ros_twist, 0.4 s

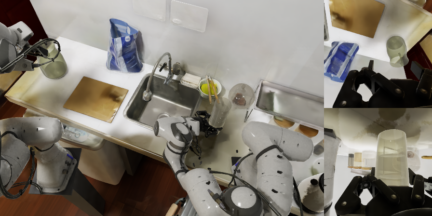R 197 -309 110, 33 -87 -37, 93 36 -1, 74. L 345 532 385, 47 -1 -88, 0 100 -1, 88. Camera -428 -56 1222, 53 2 -85, 4 -100 0

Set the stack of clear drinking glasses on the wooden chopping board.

right_twist: {linear: {x: -0.071, y: 0.124, z: 0.004}, angular: {x: 0.01, y: 0.01, z: 0.41}}
right_gripper: {position: 0.034}
left_twist: {linear: {x: 0.000, y: 0.000, z: 0.000}, angular: {x: 0.00, y: 0.00, z: 0.00}}
left_gripper: {position: 0.088}
